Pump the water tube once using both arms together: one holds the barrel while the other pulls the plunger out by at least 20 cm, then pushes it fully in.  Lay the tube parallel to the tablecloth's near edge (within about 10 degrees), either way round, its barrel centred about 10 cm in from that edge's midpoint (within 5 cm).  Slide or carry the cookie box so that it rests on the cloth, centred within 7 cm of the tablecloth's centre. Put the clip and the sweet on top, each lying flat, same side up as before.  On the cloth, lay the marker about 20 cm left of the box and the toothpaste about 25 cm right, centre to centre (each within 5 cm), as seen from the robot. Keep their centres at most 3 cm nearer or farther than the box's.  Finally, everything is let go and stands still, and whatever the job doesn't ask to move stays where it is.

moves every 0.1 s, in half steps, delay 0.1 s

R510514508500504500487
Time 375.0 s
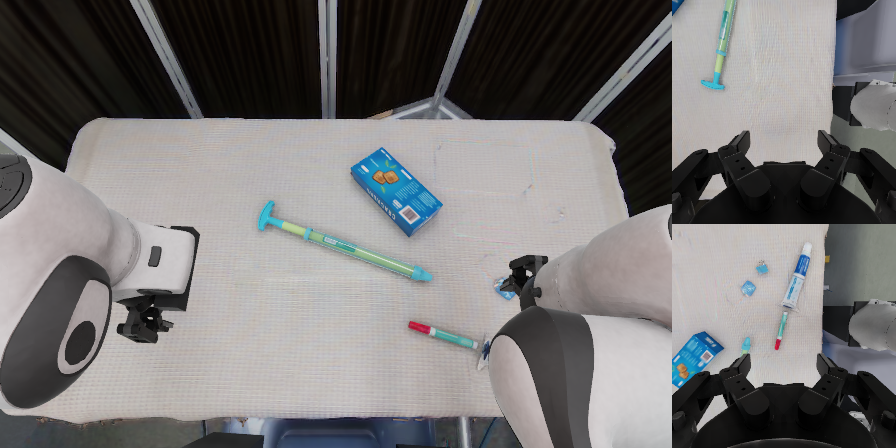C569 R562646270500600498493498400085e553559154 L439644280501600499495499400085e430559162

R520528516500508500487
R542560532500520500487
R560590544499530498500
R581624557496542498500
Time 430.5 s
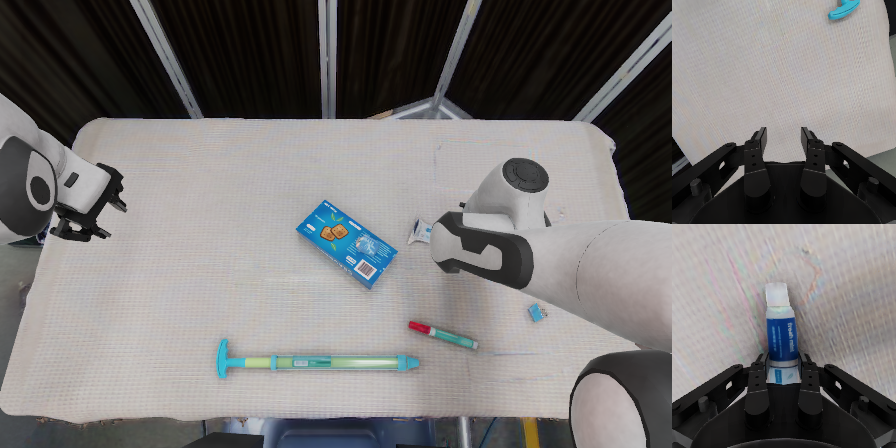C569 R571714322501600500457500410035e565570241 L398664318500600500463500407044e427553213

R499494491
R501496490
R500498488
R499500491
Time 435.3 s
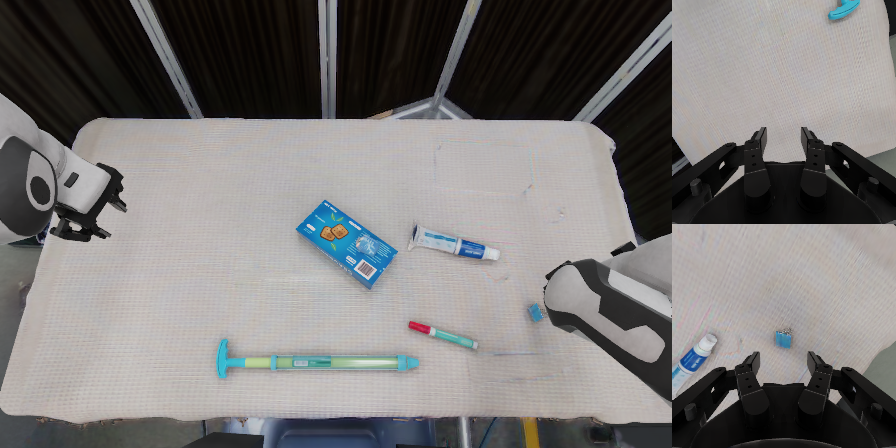C569 R610692283501600500550500413062e566553206 L398664318500600500463500407044e427553213

hold
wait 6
R498522501500506500500
R497540502500514500500
R496572501500522500500
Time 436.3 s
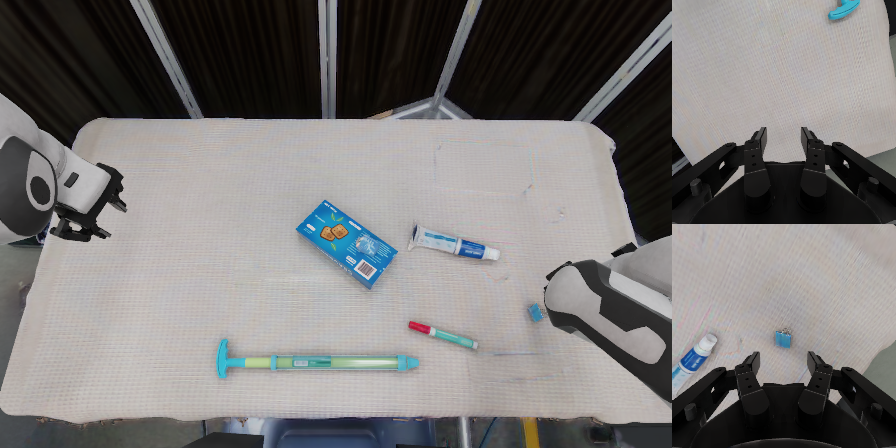C569 R610693283501600500549500413062e566554207 L398664318500600500463500407044e427553213

R496598501498528501500
R497606502498522501500
R499602506497514502500
R502586506498508501500
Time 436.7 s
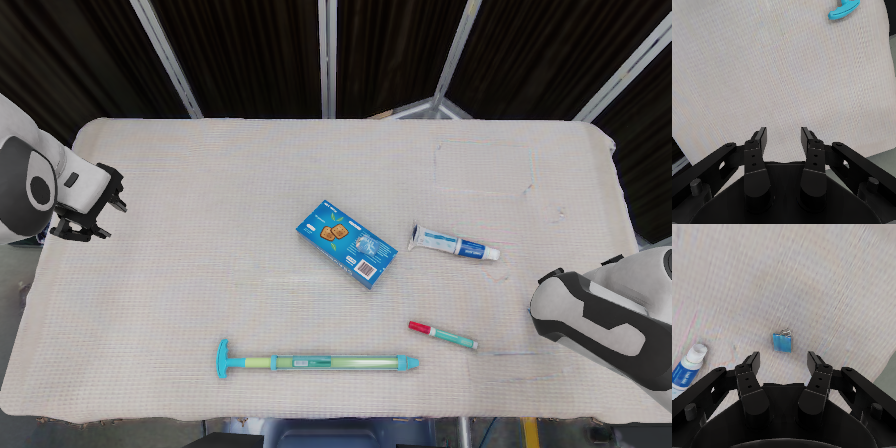C569 R609703282501600501541501409062e570556213 L398664318500600500463500407044e427553213

R504568509
R506550513
R507540514
R510526515
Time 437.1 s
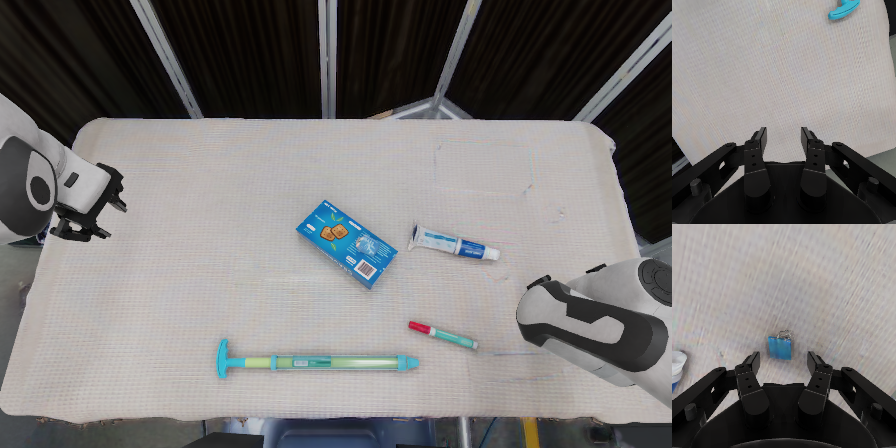C569 R608712281500600501540501408062e575559220 L398664318500600500463500407044e427553213

R510518515
R510514515
R509512513
R509512513
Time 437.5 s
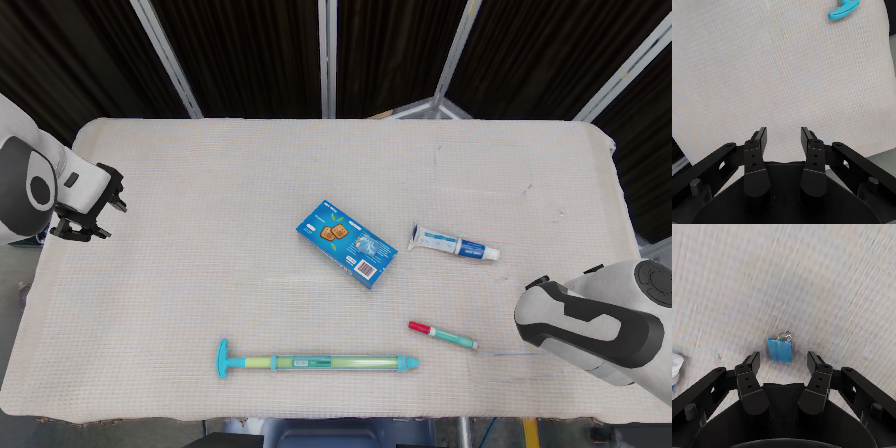C569 R608713281500600501539501408062e576560222 L398664318500600500463500407044e427553213

R508512512
R505512508
R502508503
R500504500497498499460
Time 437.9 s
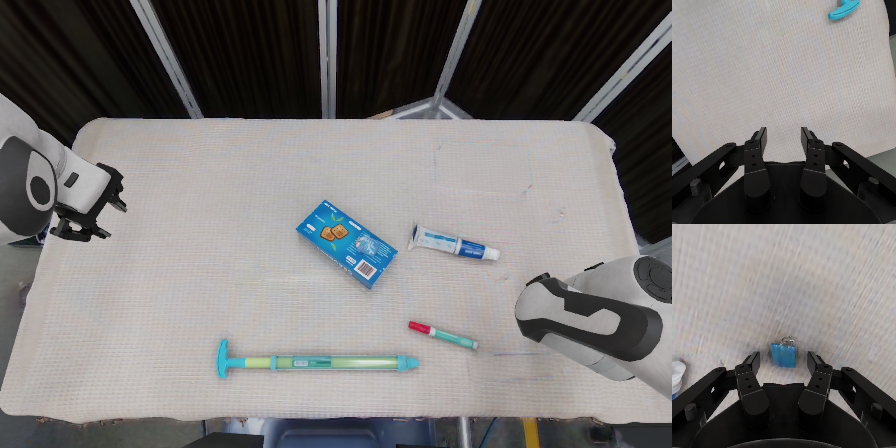C569 R609715283500600501537501407062e577561223 L398664318500600500463500407044e427553213

R499498498499498498460
R499496498499498498460
R499494498499498498460
R499494498499498498467
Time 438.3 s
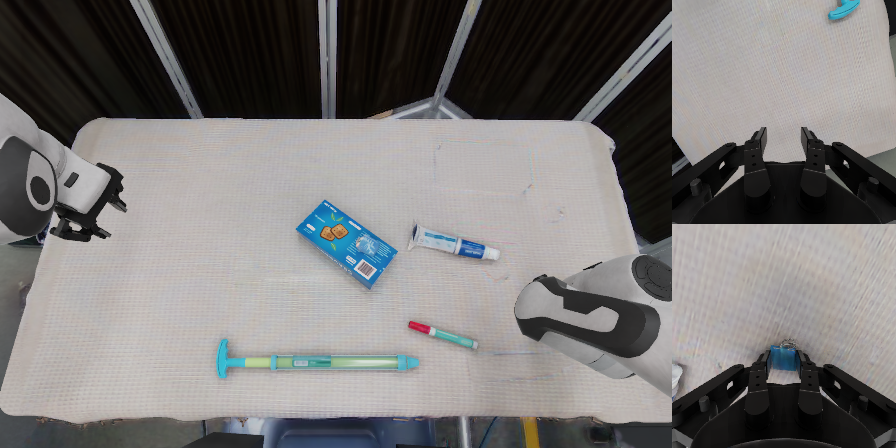C569 R610716283500600500538500407032e577562224 L398664318500600500463500407044e427553213

R496496498500498500470
R498496497500500500470
R499496496500500500470
R499496496
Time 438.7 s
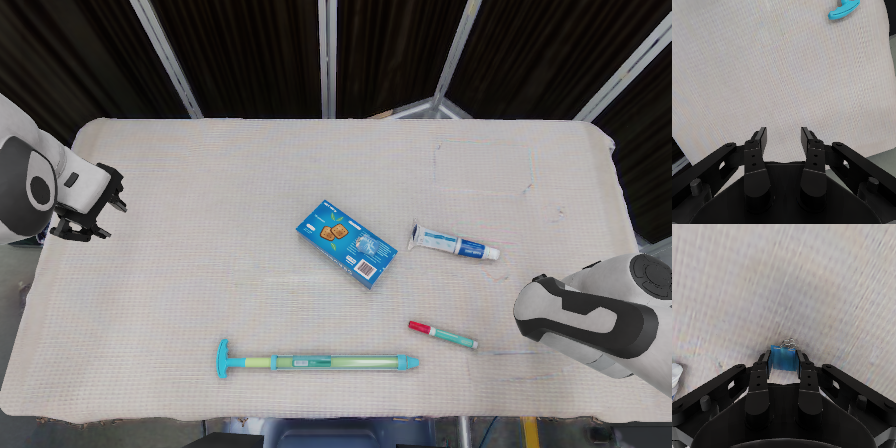C569 R609715283501600500538500408031e577562224 L398664318500600500463500407044e427553213

R499496496
R499496496
R499496496
R499496496
R499496496
R499496496
R499496496
R499496496
R499496496
R498498497
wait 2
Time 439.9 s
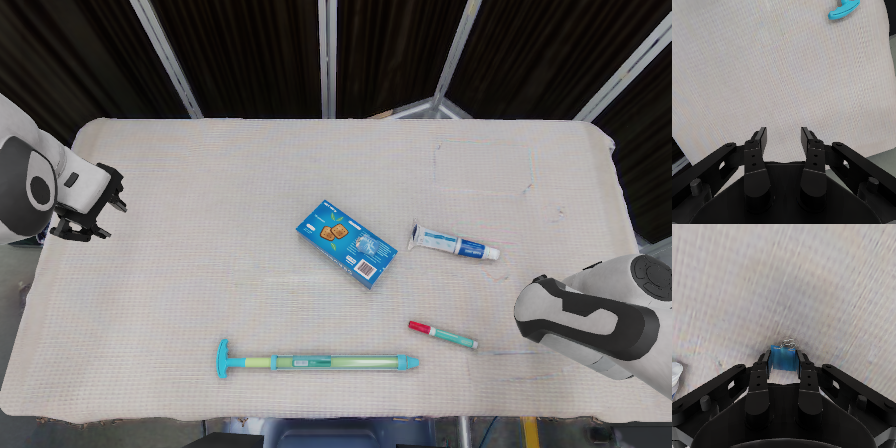C569 R609715283501600500538500408031e576561224 L398664318500600500463500407044e427553213

hold
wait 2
R501482502
R501462502
R501420502
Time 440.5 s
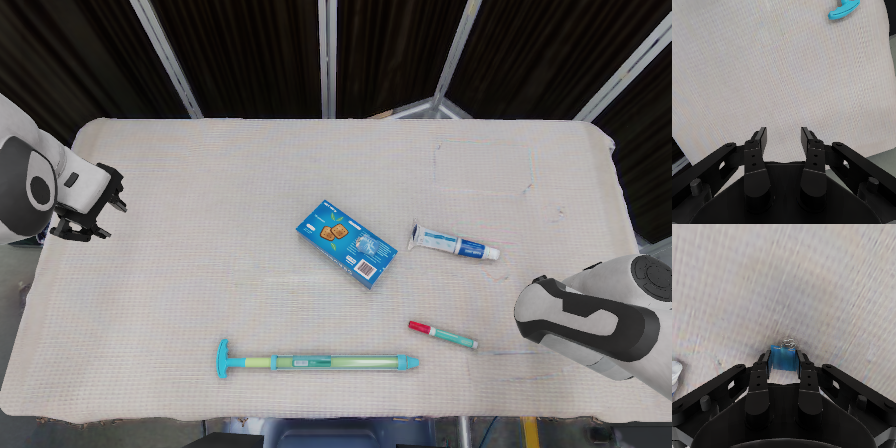C569 R609714283500600500538500408031e576561222 L398664318500600500463500407044e427553213

R501382504
R483358511
R466348517
R429370530
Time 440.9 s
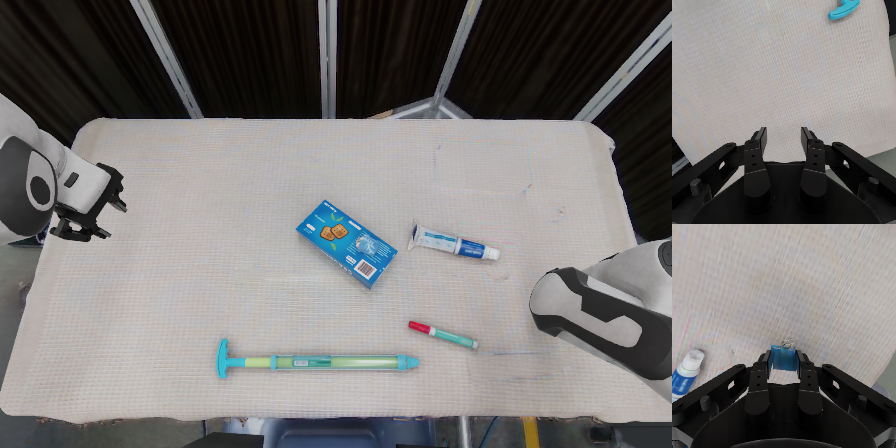C569 R609700283501600499538499408031e570556213 L398664318500600500463500407044e427553213

R396396542
R358438557
R331470568
R318494572
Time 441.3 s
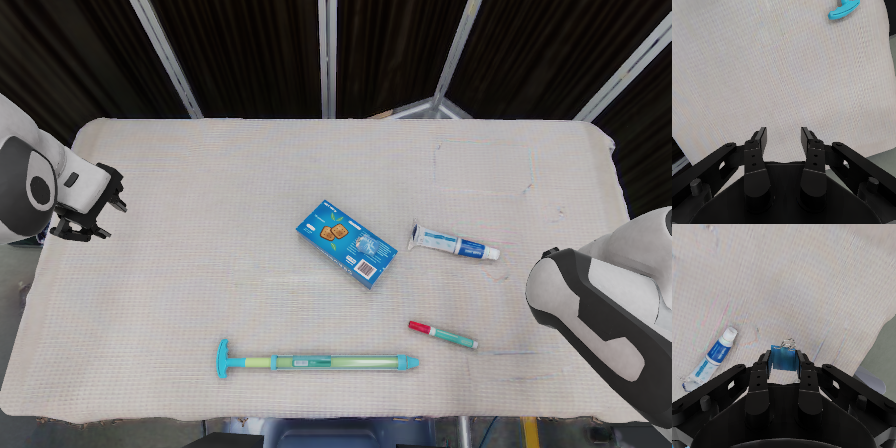C569 R594682290503600500538499408031e559552200 L398664318500600500463500407044e427553213

R314506577500500507490
R316508580501502509490
R318508588501502509490
R317510593499502510490
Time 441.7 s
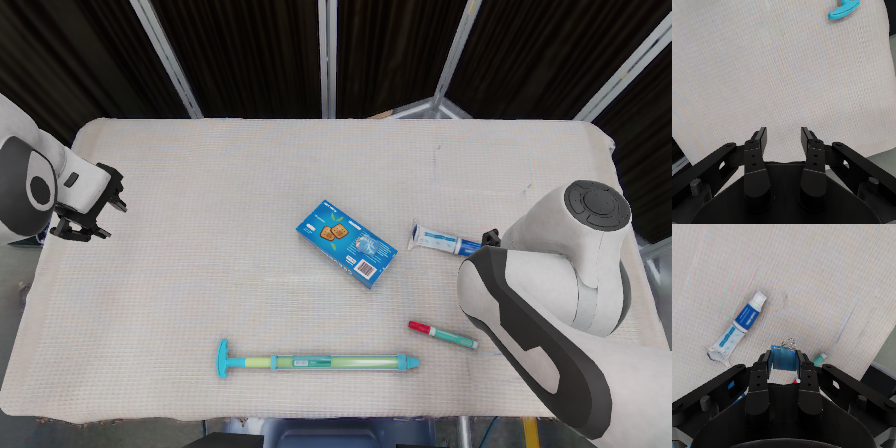C569 R571681297505600501539499408031e556552200 L398664318500600500463500407044e427553213

R315516597498502511490
R313518598497502509490
R315522600497500509490
R316522599496500508490
